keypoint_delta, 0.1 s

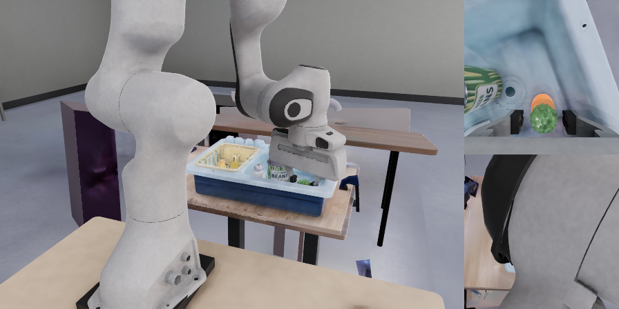R 176 396 802, -1 100 0, 73 0 -69, 49. Camera 467, 0 37 93, 100 1 0

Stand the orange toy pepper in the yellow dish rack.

R500500500504500496496500504
